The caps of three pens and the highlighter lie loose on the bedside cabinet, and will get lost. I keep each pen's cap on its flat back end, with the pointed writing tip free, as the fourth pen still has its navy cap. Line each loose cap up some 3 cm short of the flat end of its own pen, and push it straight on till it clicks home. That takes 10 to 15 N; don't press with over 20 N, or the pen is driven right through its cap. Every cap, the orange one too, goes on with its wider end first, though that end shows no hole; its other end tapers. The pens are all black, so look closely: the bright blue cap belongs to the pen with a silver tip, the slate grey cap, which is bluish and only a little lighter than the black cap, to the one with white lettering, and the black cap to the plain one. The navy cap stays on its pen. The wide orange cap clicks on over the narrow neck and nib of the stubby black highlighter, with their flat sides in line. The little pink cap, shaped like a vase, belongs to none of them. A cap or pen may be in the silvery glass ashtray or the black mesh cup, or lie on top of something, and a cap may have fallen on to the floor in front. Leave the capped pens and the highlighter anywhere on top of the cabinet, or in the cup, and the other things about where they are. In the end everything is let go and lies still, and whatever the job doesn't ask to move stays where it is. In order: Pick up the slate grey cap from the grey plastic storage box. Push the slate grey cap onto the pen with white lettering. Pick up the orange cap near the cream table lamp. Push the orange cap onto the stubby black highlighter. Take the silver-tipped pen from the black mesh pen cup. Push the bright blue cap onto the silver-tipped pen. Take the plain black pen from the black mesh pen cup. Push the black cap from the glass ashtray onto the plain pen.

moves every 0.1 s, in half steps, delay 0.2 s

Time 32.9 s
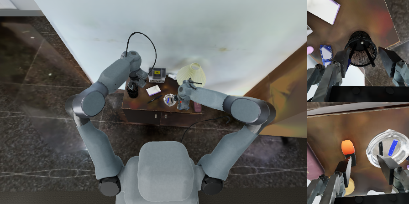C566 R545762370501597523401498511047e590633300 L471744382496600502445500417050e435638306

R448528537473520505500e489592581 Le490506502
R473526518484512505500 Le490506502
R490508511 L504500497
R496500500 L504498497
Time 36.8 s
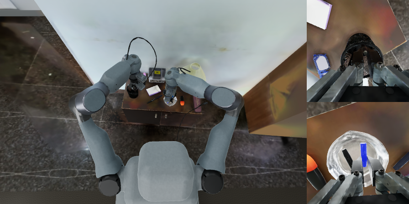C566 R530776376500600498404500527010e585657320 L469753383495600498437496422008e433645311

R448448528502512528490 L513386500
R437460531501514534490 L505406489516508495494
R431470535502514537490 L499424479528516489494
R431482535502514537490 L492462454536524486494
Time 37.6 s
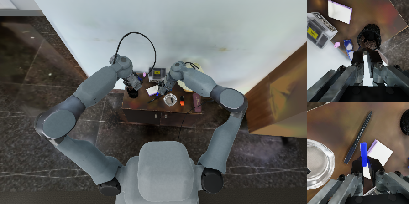C566 R508764385462592502417464542010e593664320 L470724377509595531426527439008e413632283

R437500523500514536490e521552508 L506574429544534484494
R445502517500512531490 L509588433543532481494
R454500513500512527490 L513592437541534480493
R463496506499510524490 L513588451536528482493
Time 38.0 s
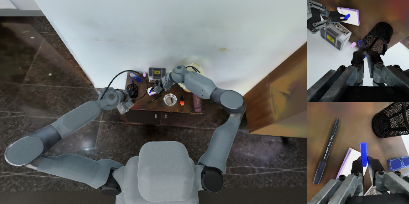C566 R495765390441580507433446550010e597673322 L469734368530576558419552473008e388648264

R470494501500510522490 L514576467531524482494e446638451
R479492498500508518490 L513556482523520485493e470598471
R484492492500506513490 L508542493517512488494
R490490497500504509490 L500518504511506496494
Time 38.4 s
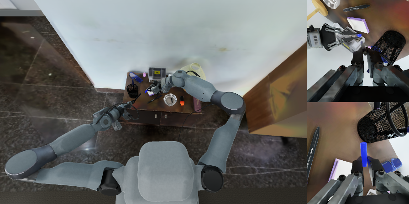C566 R489766391429570512446436555010e600678322 L471749361551553568424565506008e373674253

R496492500 L498512499
R498492504
R497490505
R498492504
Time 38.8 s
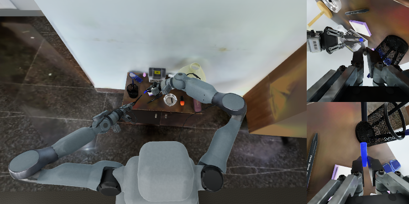C566 R487766390426566513450434556010e602680321 L471753361555548569426566513008e372679252

R498492504
R497492505
R499492506
R499492506
R497490505
R497492505
R498492504
R498492504
R499492506
R499490506
R499492506
R499492506
R499492506
R496490500
R493488496
R490486488
R489484486
R489486486
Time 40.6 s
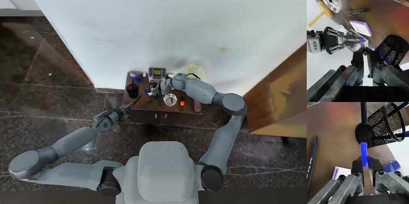C566 R486765389426566513450434556010e602680321 L472753361555547569426566513008e372679252

R489488490
R493490492
R496492496
R497494501
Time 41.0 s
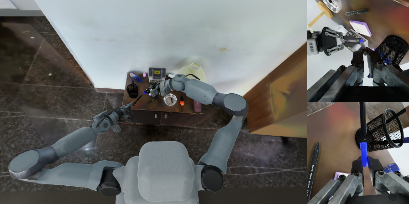C566 R485764386426566513451434556010e603679321 L472753361555548569426566513008e372679252

R499494502
R499494502
R499494502
R498494504
R498494504
R499496502
R499496502
R499496502
R499496502
R499496502
R499496502
R501496503
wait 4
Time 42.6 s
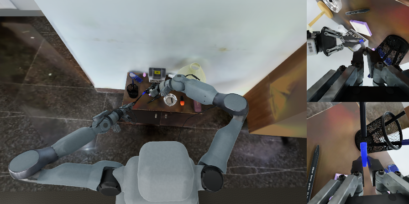C566 R485763385426566513451434556010e603678320 L472753361555547569426566513008e372679252

R496498498
R496496496497500501490
R493494492
R490494488
R486490479
R484488474
R482486473
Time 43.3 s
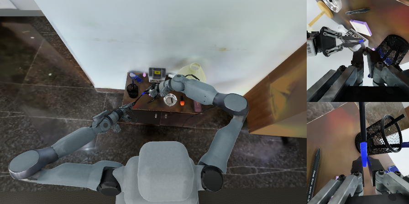C566 R484762384426566512451434557010e603678320 L472753361555547569426566513008e372679252

R482486473
R487490478
R486490479
R483490480
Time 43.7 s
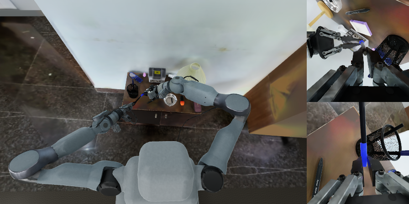C566 R482761380427567513451434557010e604676319 L472753361555547569426566514008e372679252

R483490480
R485490481
R484492483
R489496495
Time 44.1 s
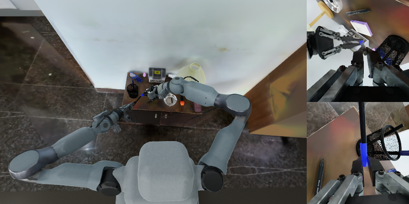C566 R482760380427567514451435558010e604676319 L472753361555547569427566514008e372679252

R496502504
R494502504 L497504501
R495500502
hold
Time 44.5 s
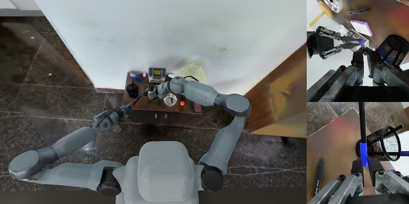C566 R482760380426566513451434557010e604676319 L472753361555547569426566514008e372679252

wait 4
L500500500498500499519
L500500500498500499519
L500500500500498500516
R504506497 L499496502502498501505
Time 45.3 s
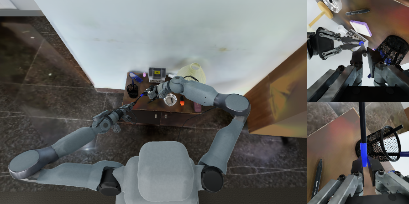C566 R481760380426566512451434557010e603676320 L472753361555548568426566513015e372679252

R504506497 L502496501
R504506497 L501496503
R501504498 L501496503
L487480489
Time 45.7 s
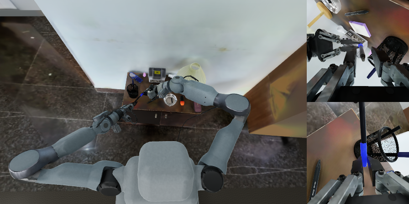C566 R481760380425565513451434557010e603676320 L472754361555548568426566512025e372679251

L474466476
R503502499499502497490 L461448474489496481505
R504502500498504495490 L442446473474492471505e543340459
R521504506491512482490 L428464498463486471508
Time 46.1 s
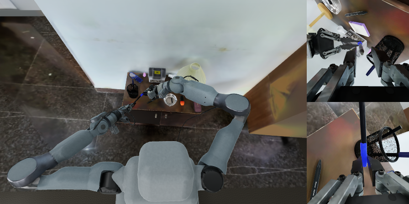C566 R481760380426566513451434557010e603676320 L469751357557548567428569511026e371681244

R540506513486518471490 L443480512458484463506
R573506528484524461490 L450486529457484461509
R601512539480530454490 L453492537457484461506
R616516546480532454490 L458498544457484461508
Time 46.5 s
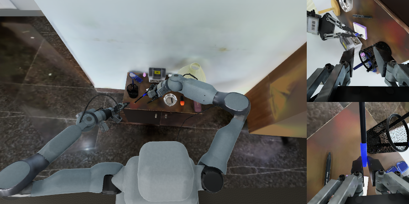C566 R488762381439578513448448567010e600671320 L459745354565551557449584483034e376663240

R619520548480532454490 L462504546455486460506
R617528547482530455490 L464506549456486458508
R611532546483528458490 L463510551456484458505
R592536539485526463490 L468514547460486464506e505512567
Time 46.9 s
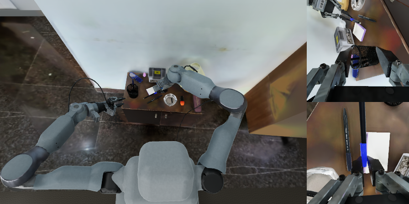C566 R511767388471595509451477584010e591664321 L453745360575548546478583449043e374669248

R575540533487524469490 L472518542463488471500e508512564
R546540520491514482490 L479512534472490475500
R526538515497508492490 L481512529479494483500
R514520507 L489506517488496492500
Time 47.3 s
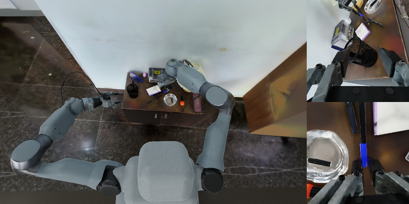C566 R528775394496600501462498593010e580666325 L449747367583539540504567426049e375672260

R504506502e505512503 L493500510
Re506510501 L497496505
L497496505
L496496504
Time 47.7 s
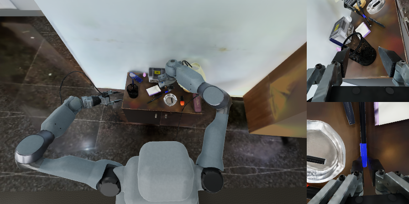C566 R530778396499600500464499593010e578669327 L448748370584538538508561421050e375673265

L496496503
L498496504
L498494504
L498494504
L498496504
L498496504
L498496504
L498496504
R499500502500500500514 L498496504
R499500502500500500512 L498496504
R500500500500500500509 L499496502
hold
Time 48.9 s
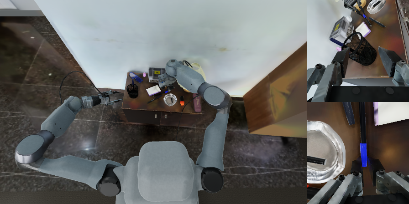C566 R531778396499600500465499594015e579670327 L447748370584538538509561421050e375673265

hold
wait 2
R500470496502504501500 L499500502494498495500
R500440491502508501500 L498502504487496489500
R500428482508532506509 L493508505482496487500e498524513
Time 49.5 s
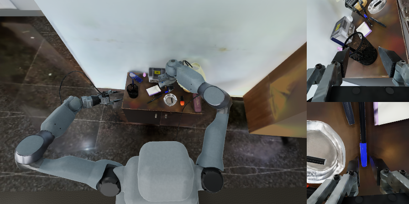C566 R531778395499600500465500594020e580669326 L447747370584537539510561421050e375674265

R501436471515554510509 L490510511479496483500e496534513
R507454459514560512513 L486510520476492477500
R501466453513558511509 L485514522473492478500
R502478452513560511512e465370436 L485518522472494480500
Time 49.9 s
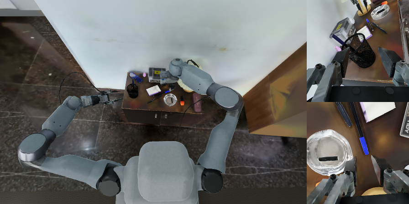C566 R532765393495600509495491599029e588660320 L447748372587531537520547414050e375677267

R520478459516566504508e431354423 L486516524471494477500e502542528
R533486456518574504510e441380426 L488518523473494478500e499550520
R535490453518578504507e464410433 L488510525477492479500
R536498451517578506508e477434444 L493512519478494482500
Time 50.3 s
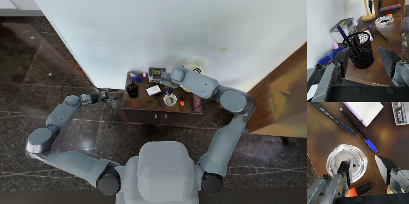C566 R529760385491598520534485593042e587643310 L445749376591523536531524408050e377682275

R530502448516576508505e478450454 L499510515481496484500
R525508450514572507500 L502510510484496488500e501524507
R518512455514566507500 L504508509486496488500e497524501
R513516469513558506500 L503502504492498494500
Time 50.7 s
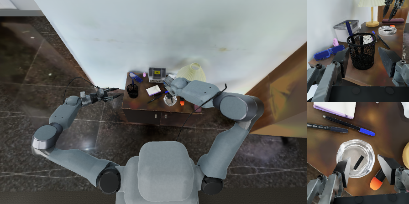C566 R534759378498594534578480560050e582631301 L444751380591516537537505407050e378687278

R512518475513554506500e627610559
R504520484510544507500e675674585
R495524484505542512500e628664570
R487516487502524510500e546584534
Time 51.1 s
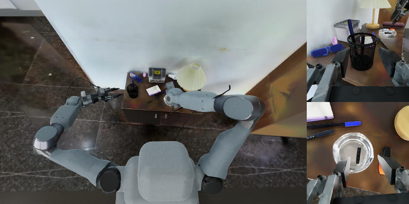C566 R538761373511590543595478521050e588636303 L444751380592514538538499408050e377689278

R486506493500504504500 Le498508495
R498500499 Le498508495
hold
hold
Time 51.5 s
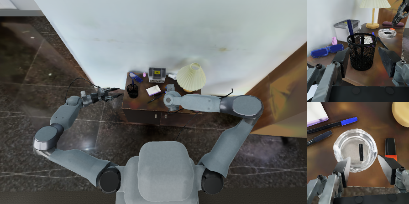C566 R536764372513589543598482507050e602654311 L444751380592515537538499407050e377690278

hold
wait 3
L521506508503500499477
L541510516503500499477
L558512518500502500483
